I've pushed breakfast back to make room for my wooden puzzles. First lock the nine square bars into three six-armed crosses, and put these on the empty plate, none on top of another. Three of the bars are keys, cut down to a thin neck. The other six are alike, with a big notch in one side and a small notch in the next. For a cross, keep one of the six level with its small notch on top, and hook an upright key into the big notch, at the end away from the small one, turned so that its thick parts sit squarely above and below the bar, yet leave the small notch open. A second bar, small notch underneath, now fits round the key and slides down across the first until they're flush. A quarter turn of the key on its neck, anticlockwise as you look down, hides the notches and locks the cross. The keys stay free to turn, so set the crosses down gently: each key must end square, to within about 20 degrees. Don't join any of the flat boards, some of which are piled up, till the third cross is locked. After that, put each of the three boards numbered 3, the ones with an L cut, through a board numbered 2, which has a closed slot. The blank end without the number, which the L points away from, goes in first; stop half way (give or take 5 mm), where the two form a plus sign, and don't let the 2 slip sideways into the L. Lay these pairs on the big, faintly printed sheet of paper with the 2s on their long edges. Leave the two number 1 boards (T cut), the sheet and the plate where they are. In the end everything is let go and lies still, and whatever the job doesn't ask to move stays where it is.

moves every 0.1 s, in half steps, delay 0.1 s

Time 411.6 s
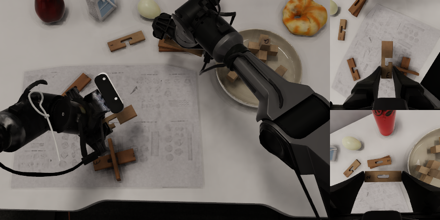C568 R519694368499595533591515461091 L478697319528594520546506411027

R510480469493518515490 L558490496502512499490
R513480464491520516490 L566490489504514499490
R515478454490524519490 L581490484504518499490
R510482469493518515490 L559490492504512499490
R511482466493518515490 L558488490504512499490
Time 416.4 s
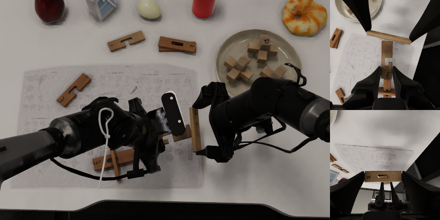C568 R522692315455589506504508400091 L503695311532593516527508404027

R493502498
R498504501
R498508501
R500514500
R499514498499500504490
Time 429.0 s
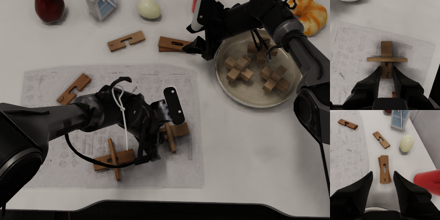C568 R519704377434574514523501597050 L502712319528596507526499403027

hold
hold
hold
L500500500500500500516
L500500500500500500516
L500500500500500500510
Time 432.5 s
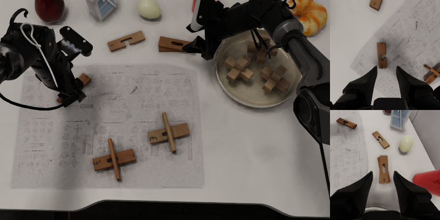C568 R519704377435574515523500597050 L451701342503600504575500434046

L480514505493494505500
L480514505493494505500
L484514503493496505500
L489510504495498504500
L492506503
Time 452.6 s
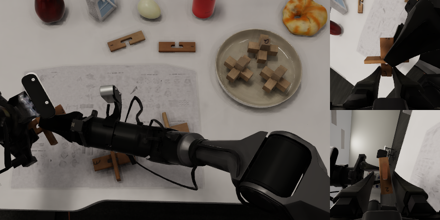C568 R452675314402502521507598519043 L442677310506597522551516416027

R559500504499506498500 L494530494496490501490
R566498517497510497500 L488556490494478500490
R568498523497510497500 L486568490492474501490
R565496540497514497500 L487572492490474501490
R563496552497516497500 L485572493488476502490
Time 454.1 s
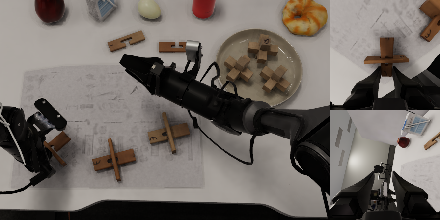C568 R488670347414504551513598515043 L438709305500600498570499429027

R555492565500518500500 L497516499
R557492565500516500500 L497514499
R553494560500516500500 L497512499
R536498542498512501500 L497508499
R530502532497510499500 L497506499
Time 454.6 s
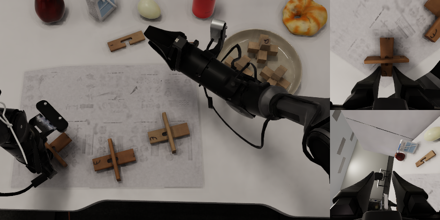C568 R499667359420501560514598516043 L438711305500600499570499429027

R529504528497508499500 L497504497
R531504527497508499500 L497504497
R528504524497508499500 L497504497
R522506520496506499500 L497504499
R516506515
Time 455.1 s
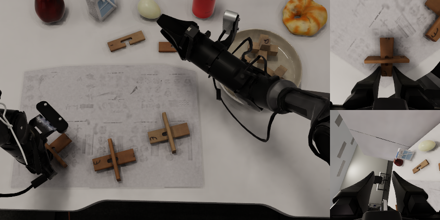C568 R505666364424501565514598515043 L438712305500600499570499429027

R514504514497504499500
R513506512
R513506512497504499500
R513506512
R510508509
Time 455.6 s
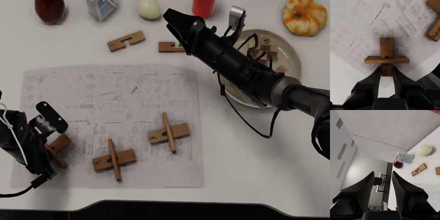C568 R507666367426500567514598515043 L438712305499600499570500429027

R504510505
R501510502
R500510500
R498510501
R498512501
R500510500
R500508500
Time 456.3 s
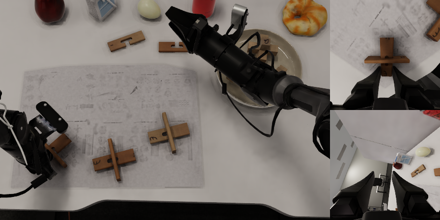C568 R508666368426501567515598515043 L438712305499600499570500429027

R500506500
hold
hold
hold
hold
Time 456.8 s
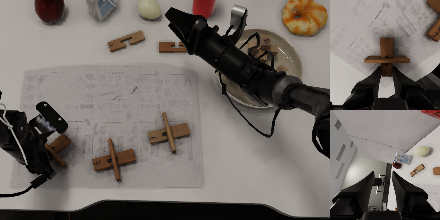C568 R508667367426502567515598514043 L438712305499600499570500429027

hold
L500500500500500500517
L500500500500500500517
L500500500500500500511
hold
hold
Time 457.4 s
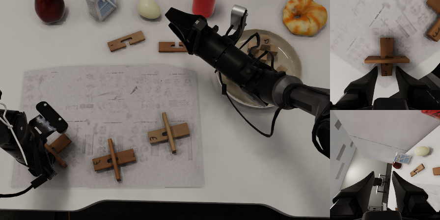C568 R508667368426502567515598514043 L438712305499600499570500429043

hold
L500496500
L500492500
L502452499
L503412501
L503378501
L503362501
L502404499
L503448497
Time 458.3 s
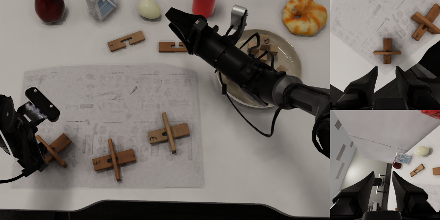C568 R508667368426502567515598514043 L438692305499600498571499429043

L504480499
L504486505
L505486507
L505486507
L504490505
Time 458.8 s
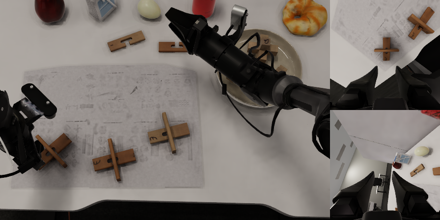C568 R508667368426502567515598514043 L438691305499600499571500429043

L503494501
hold
hold
hold
hold
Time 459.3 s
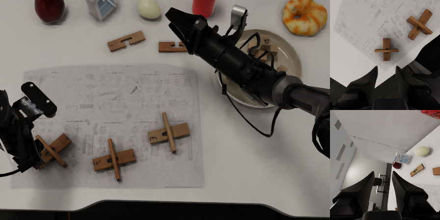C568 R508667368426502567515598514043 L438690305499600499570500429043

hold
hold
hold
hold
hold
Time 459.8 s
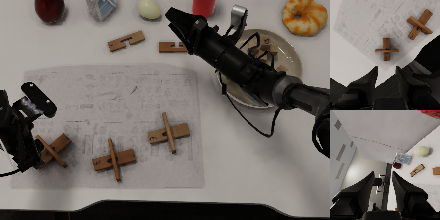C568 R508667368426502567515598514043 L438690305499600499570500429043

hold
hold
hold
hold
hold
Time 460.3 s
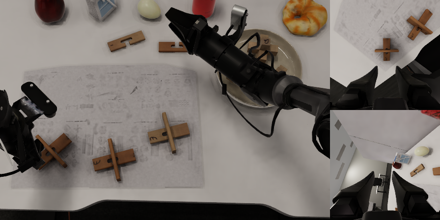C568 R508667368426502567515598514043 L438690305499600499570500429043

done
